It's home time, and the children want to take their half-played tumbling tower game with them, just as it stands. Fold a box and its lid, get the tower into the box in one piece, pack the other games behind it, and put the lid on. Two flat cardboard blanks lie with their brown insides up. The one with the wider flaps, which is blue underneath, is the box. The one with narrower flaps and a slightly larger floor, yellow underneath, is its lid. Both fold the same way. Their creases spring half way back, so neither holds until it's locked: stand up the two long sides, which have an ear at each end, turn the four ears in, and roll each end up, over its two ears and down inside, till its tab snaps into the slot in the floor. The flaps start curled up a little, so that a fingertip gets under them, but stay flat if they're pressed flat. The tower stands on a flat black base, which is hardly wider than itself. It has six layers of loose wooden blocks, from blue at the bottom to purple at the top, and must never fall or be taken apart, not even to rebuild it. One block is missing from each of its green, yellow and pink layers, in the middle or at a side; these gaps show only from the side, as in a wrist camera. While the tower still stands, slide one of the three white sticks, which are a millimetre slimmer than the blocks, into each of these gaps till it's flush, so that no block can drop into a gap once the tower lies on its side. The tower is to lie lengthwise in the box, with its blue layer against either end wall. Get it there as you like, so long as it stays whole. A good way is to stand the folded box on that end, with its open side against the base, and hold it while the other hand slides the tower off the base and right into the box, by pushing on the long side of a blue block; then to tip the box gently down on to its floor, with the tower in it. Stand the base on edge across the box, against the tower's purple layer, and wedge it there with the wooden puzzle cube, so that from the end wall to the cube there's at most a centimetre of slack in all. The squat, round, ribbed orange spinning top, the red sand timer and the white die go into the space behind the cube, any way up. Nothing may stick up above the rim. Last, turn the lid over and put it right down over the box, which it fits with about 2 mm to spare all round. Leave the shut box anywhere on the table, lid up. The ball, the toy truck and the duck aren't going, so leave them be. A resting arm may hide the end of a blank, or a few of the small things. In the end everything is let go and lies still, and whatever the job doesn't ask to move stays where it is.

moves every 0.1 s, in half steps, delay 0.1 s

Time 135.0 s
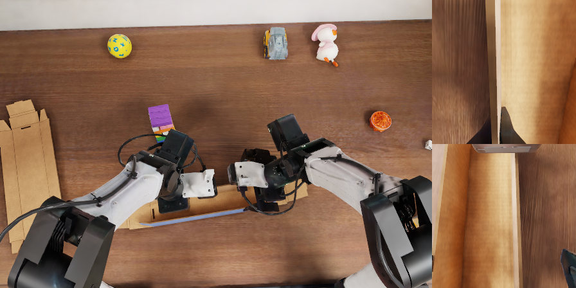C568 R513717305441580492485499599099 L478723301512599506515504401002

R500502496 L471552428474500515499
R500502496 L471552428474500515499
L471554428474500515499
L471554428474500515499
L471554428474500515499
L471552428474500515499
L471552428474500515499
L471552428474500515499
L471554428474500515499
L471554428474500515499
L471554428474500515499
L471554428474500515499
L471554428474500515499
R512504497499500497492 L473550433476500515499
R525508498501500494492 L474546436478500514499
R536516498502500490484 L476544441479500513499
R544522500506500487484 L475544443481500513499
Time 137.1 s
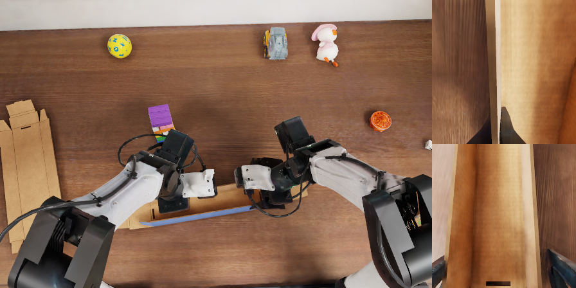C568 R518720303444582490485502599073 L478723301512599506515504401002

R527532499509500480500 L476542450484500512499
R524532495507500479500 L477540453484500512499
R519530496506500481500 L477538453484500512499
R517524497505500485500 L476536455484498512499
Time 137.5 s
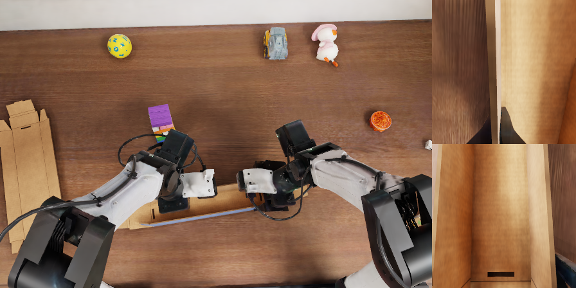C568 R521723303448585492485500599073 L478723301512599506515504401002

R514520498504500486500 L478534460486498511499
R511516496503500488500 L479534462486498511499
R511514496503498488500 L478534460486498511499
R510514498502498490500 L478534460486498511499
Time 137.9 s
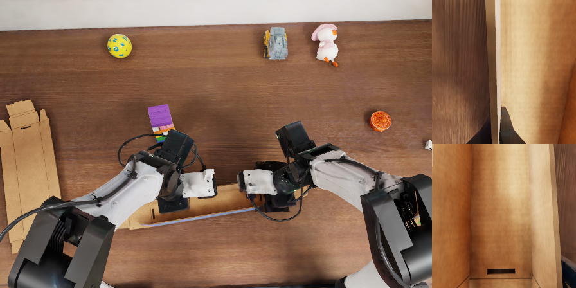C568 R522724303450586493486500599073 L478723301512599506515504401002

R508514497502500490500 L478534460486498511499
R508510497503500493500 L478534460486498511499
R505506498 L478534460486498511499
R503504497 L478534460486498511499
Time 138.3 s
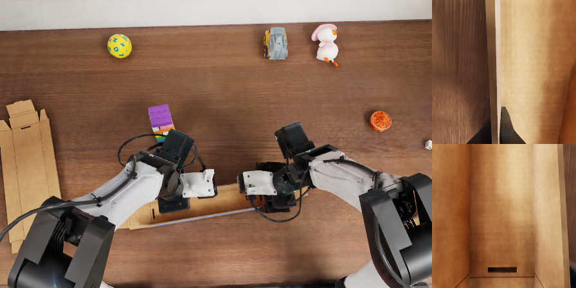C568 R522725303452588493485500599073 L478723301512599506515504401002

R503504497 L478534460486498511499
R503504497502500496495 L478534460486498511499
R503504497502500496495 L478534460486498511499
R503504499502498496494 L478534460486498511499
R503504499502498496494 L478534460486498511499
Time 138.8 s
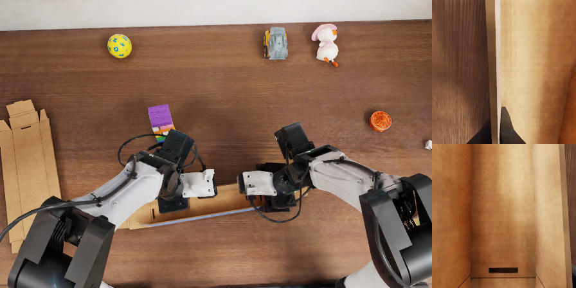C568 R522725303452588493486500599068 L478723301512599506515504401002

R503504499502500496494 L477534459486498511499
R504504500502500496494 L478534460486498511499
R504504500502500496494 L478534460486498511499
R504504502502500496494 L478534460486498511499
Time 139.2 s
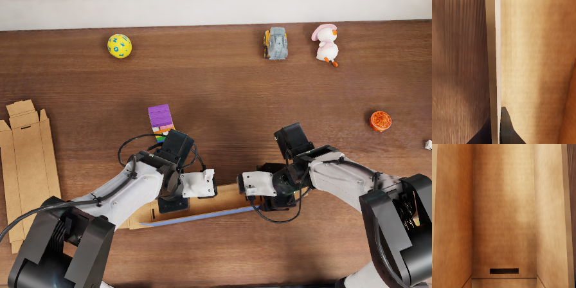C568 R522725302452588493485500599062 L478723301512599506515504401002

R504504502502500496494 L478534460486498511499
R504504502502500496495 L478534460486498511499
R504504500502500496507 L478534460486498511499
R504504500 L478534460486498511499
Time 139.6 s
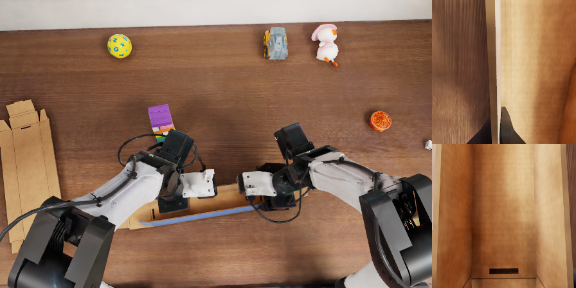C568 R522725302452588493485500599061 L478723301512599506515504401002

R504504500 L478534460486498511499
R504504500 L478534460486498511499
R504504500 L477534459486498511499
R504504500 L478534460486498511499
R504504500 L478534460486498511499
R504504500 L478534460486498511499
R504504500 L478534460486498511499
R504504502 L483520469490498509499
R504504500 L487508479493500506499
R504504500 L493496490497500503499
R504504500 L502482501500500500499
R504504500 L502482501
R506504501 L502486501
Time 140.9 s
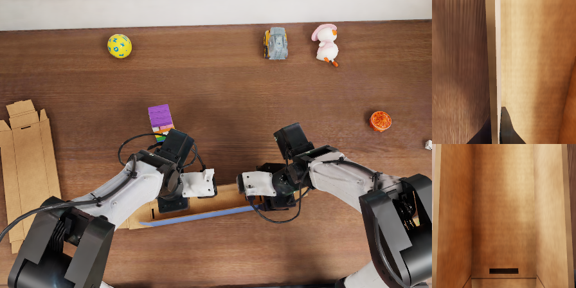C568 R522725302452588493485500599061 L478722301511599505515504401002

R506504501 L504488502
R506504501 L504488502
R506504501 L504488502
R506504501 L504488502
R506504501 L504490502
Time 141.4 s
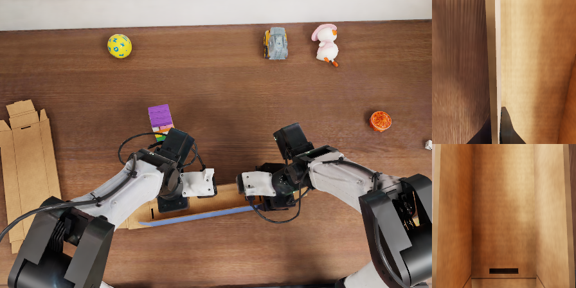C568 R522725303452587493485500599061 L478722301511599505515503401002

R506504501 L504490502
R508504501 L505492502
R508504501 L505492502
R508504501 L504492502
R508504501 L504490502505500498537
R509504500 L505490502506500496537
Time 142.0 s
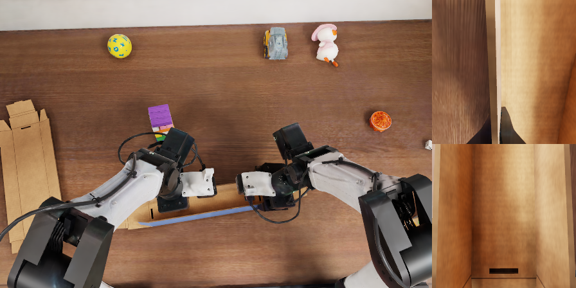C568 R521725303452587493485499599061 L478721301511599505515504401010

R509504500 L504496502503500497521
R509504500 L501508494
R509504500 L500486491
R509504500 L500462491
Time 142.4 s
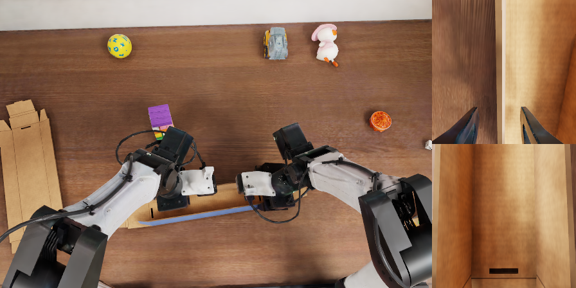C568 R521725303452588493485500599061 L478719302512599508515506401038

R509504500 L503420499
R509504500 L507392510503498497500
R509504500 L482420501507498484500
R509504500 L458458490507498470500
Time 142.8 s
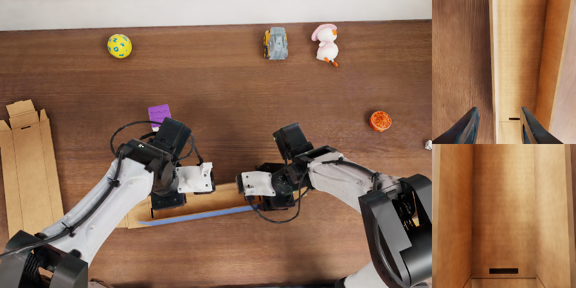C568 R521725303452588493485500599061 L477704300512599507515505401038

R509504500 L450494474500500471500
R509504500 L447518457494506469500
R509504500 L453528453491510465500
R509504500 L459526455493510466500
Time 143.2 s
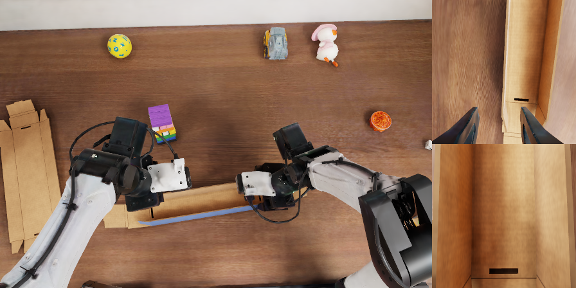C568 R521725303452588493485500599061 L466699299525596514520509402038

R509504500 L474524460494512469500
R509504500 L480524465495512472500
R509504500 L485524469496510474500
R509504500 L491524472497510477500
